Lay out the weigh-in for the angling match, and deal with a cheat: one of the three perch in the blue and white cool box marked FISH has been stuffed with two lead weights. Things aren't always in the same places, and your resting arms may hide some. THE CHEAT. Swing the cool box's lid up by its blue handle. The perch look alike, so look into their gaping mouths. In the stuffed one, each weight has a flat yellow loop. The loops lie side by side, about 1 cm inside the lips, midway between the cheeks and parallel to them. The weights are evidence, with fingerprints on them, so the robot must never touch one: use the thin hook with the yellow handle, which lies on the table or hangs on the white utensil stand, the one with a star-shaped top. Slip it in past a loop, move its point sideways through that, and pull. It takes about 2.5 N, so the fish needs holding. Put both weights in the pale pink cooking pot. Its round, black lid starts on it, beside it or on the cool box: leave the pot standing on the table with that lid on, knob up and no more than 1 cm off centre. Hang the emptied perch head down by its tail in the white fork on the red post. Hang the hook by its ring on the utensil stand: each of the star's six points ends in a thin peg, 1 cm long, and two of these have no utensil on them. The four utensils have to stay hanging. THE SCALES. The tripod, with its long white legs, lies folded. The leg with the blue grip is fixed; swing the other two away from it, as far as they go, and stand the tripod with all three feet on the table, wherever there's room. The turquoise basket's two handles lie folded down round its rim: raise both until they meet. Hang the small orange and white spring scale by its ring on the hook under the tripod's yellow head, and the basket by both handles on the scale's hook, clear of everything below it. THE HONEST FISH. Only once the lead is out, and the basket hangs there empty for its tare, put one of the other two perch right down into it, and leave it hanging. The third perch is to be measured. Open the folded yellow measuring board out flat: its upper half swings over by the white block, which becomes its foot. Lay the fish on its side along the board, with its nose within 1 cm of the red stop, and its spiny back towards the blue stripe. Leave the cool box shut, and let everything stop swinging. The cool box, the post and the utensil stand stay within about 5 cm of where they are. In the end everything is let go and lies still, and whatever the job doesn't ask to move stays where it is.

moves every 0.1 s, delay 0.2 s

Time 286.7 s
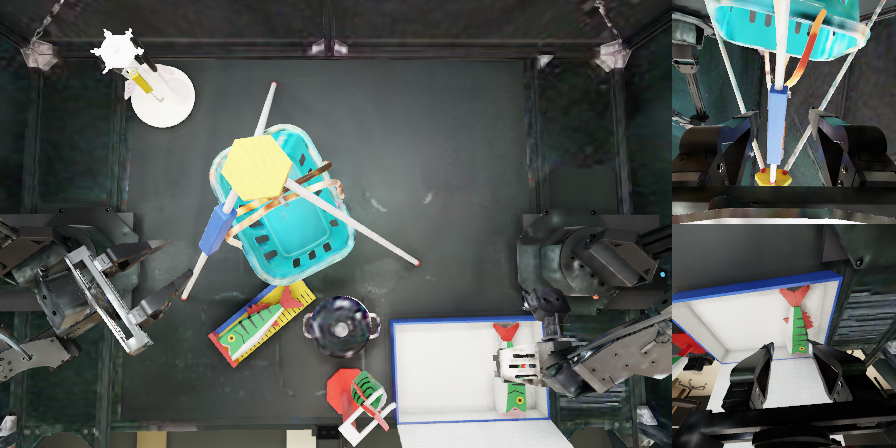C585 R582698205496598481600504499049 L450653252577532555439509579044

R509537515509497496500
R508536513508497497500
R506533512507497497500
R505526511506497498500
R505524511505497498500
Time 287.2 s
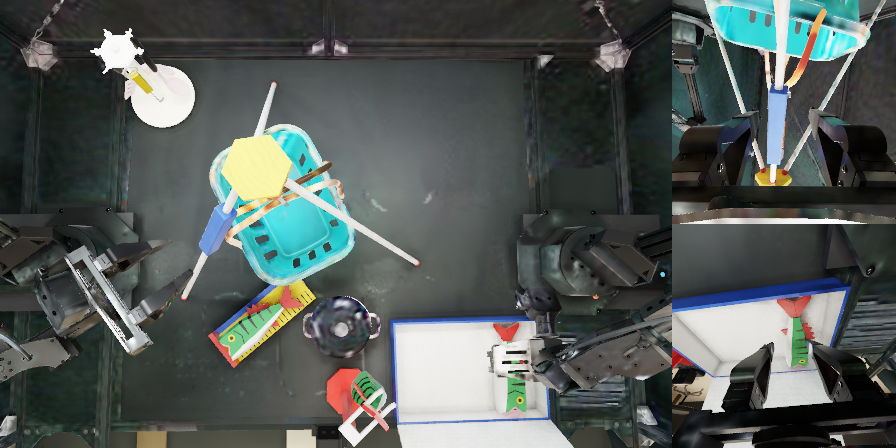C585 R583708206497599484600503500049 L450653252577532555439509579044

R505523511505498498500
R505522512505498498500
R506521512505498498500
R506518512505498498500
R506518512505498497500
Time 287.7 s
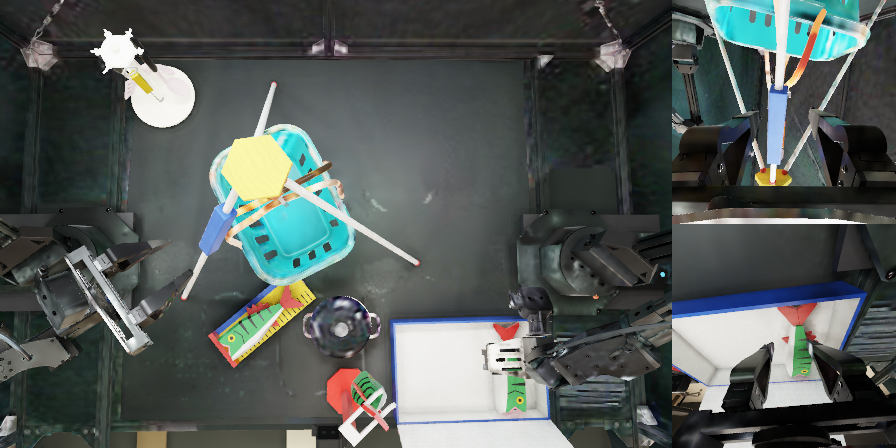C585 R583713206497599484600503500049 L450653252577532555439509579044

R506519512506497497500
R506518512505498497500
R506516512505498498500
R506515513506498497500
R507516514506498497500
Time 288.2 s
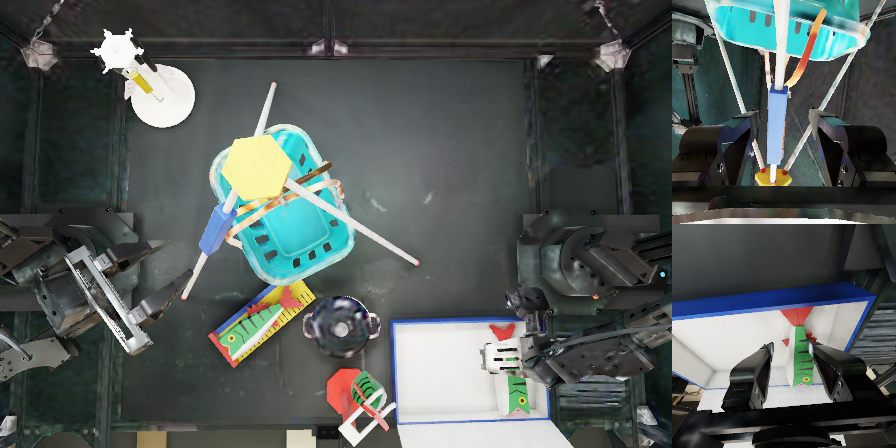C585 R583714205497598483600504501050 L450653252577532555439509579044

R507516514506498497500
R507516514506498497500
R507516514506498497500
R507516514506498497500
R507516514506498497500
R507516514506499497500
R507516515507498497500
R507515514507498497500
R507516514507498497500
R507516514506498497500
R507515514506498497500
R500500500500500500500
